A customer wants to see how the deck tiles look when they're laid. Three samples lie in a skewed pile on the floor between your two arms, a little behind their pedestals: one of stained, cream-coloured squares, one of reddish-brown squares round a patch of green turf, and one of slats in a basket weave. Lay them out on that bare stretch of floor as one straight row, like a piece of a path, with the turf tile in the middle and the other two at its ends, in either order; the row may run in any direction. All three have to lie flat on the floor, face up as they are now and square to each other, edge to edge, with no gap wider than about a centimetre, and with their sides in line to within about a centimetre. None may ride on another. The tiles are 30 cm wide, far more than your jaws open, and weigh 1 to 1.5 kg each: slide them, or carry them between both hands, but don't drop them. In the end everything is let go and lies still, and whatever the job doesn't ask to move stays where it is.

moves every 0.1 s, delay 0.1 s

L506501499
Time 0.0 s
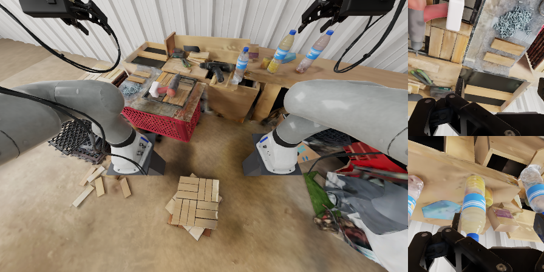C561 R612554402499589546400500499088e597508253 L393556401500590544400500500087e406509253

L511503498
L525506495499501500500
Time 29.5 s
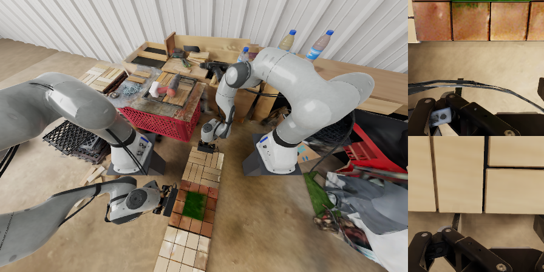C561 R508747349499600498403500524088e553585377 L442709248504600499476500403087e371555241

R500500493
R500500493
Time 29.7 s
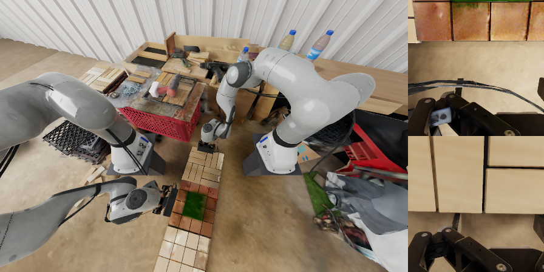C561 R508747349499600498403500524088e554586378 L442709248504600499476500403087e371555241

R500500493
R500500493
R500500493
R500500493
R499500491
R499500490
R498500488
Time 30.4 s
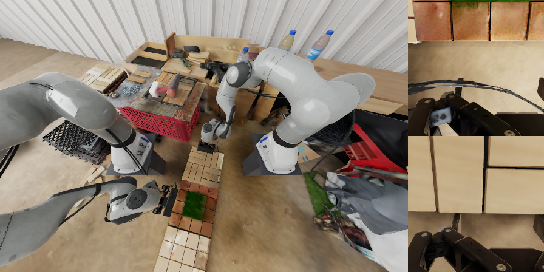C561 R508747349499600498403500524088e554586378 L442709248504600499476500403087e371555241

R498500486
R498499487
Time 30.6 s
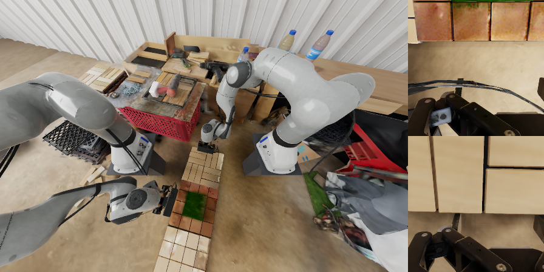C561 R508747348499600498403500524088e554586377 L442709248504600499476500403087e371555241

R498499488
R499499489e504503501
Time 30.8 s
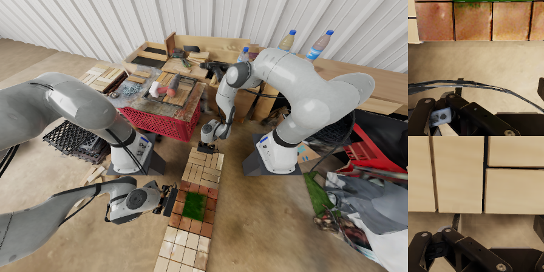C561 R508747348499600498403500524088e554586377 L442709248504600499476500403087e371555241

R499499489e504503501
R499499489
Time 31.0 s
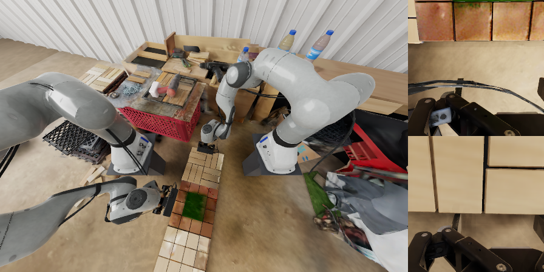C561 R508747348500600499403500524088e554586377 L442709248504600499476500403087e371555241

R499499489
R499499489
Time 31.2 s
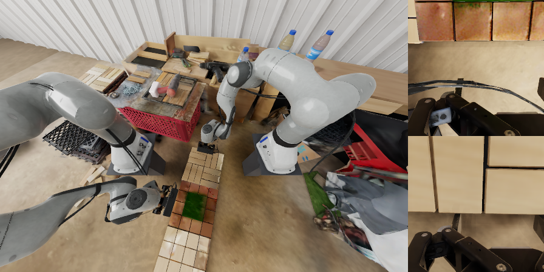C561 R508747348499600498403500524088e555586378 L442709248504600499476500403087e371555241

R499499489
R499499489
R499499489
R499498494
R500496499
R501491504
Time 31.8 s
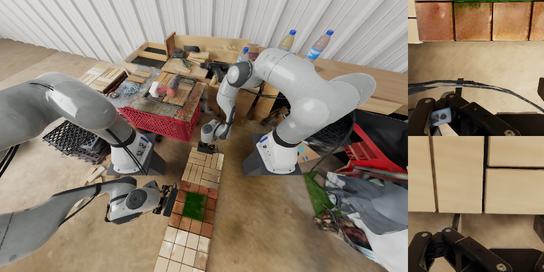C561 R508747348499600498403500524088e555586378 L442709248504600499476500403087e371555241

R502487509
R503477509
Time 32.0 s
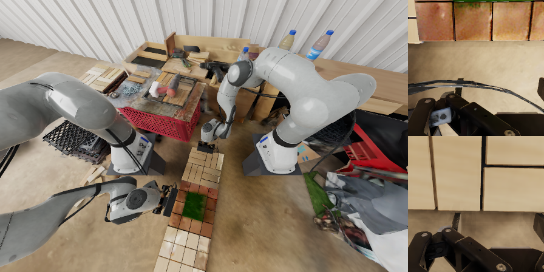C561 R507745349499600497403500524088e556585379 L442709248504600499476500403087e371555241

R503469505
R504455503
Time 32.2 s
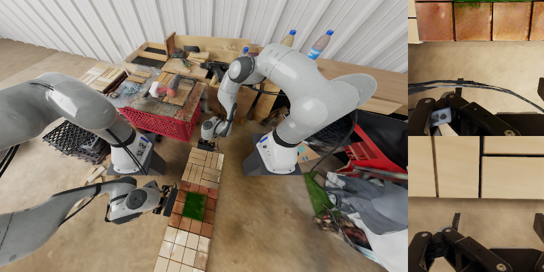C561 R508741351499600497403499524088e556580381 L442709248504600499476500403087e371555241

R504448505e513453515
R504448505e518455514
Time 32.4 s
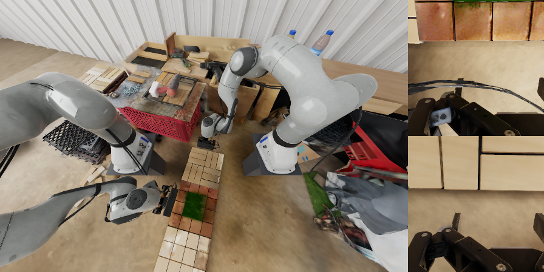C561 R507729352498600497403499524088e558569383 L442709248504600499476500403087e371555241

R505453504
R505464502
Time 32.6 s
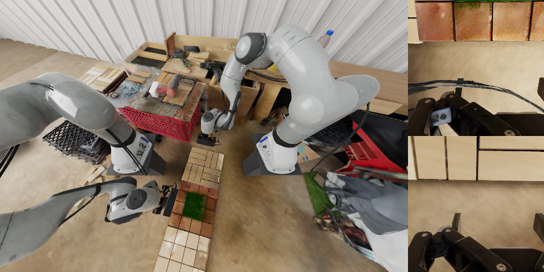C561 R508721353498600497403499524088e561563385 L442709248504600499476500403087e371555241

R503470502
R501480500e509484503
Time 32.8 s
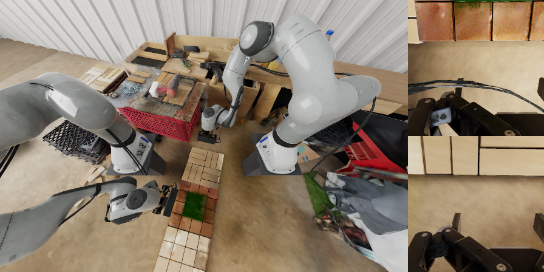C561 R508713354499600497403499524088e563555386 L442709248504600499476500403087e371555241

R503487500e511491504
R503494499
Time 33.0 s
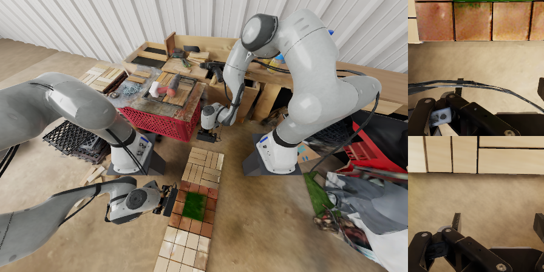C561 R508710354499600497403500524088e565553387 L442709248504600499476500403087e371555241

R503498499
hold
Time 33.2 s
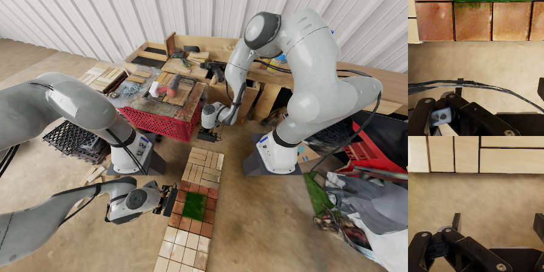C561 R509710354499600496403500524088e566553387 L442709248504600499476500403087e371555241

hold
hold
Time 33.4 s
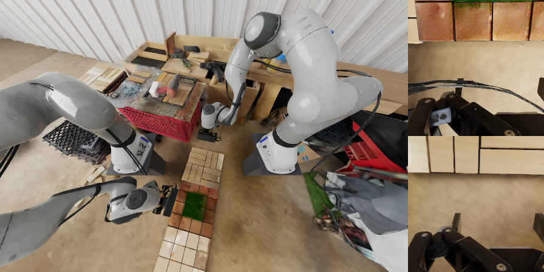C561 R509710354499600496403500524088e566553387 L442709248504600499476500403087e371555241

hold
hold
hold
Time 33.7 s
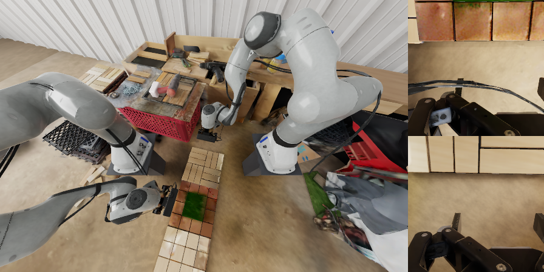C561 R509709354499600497403500524088e566552387 L442709248504600499476500403087e371555241

hold
hold
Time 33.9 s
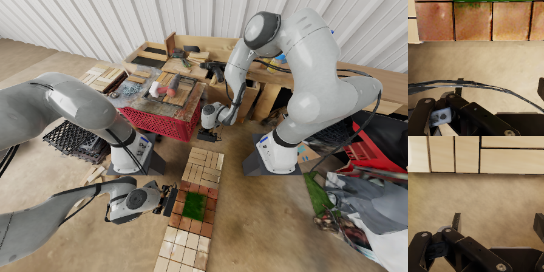C561 R509709354499600497403500524088e565552387 L442709248504600499476500403087e371555241

hold
hold
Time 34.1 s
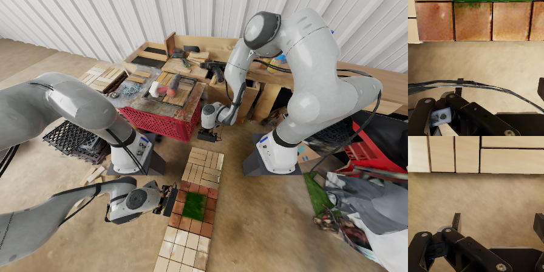C561 R509709354499600497403500524088e565552387 L442709248504600499476500403087e371555241

hold
hold
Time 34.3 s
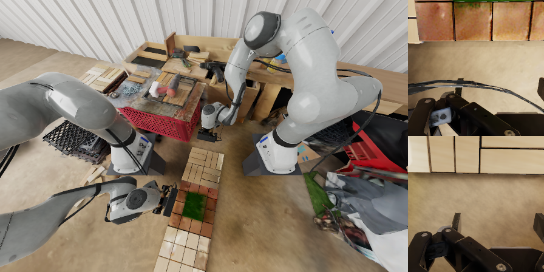C561 R509709354499600497403500524088e565552387 L442709248504600499476500403087e371555241

hold
hold
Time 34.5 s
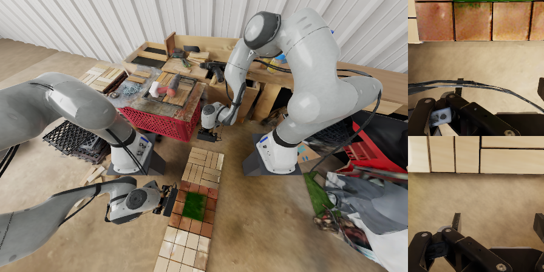C561 R509709354499600497403500524088e565552387 L442709248504600499476500403087e371555241

hold
hold
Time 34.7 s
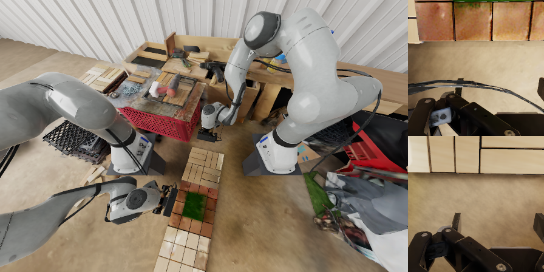C561 R509709354499600497403500524088e565552387 L442709248504600499476500403087e371555241

hold
hold
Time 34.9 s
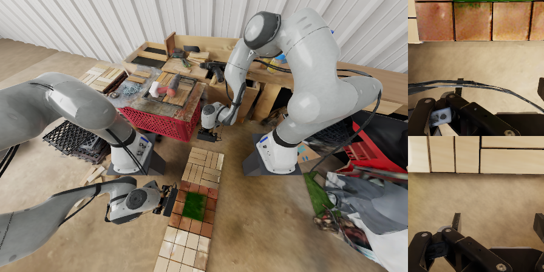C561 R509709354499600497403500524088e565552387 L442709248504600499476500403087e371555241

done
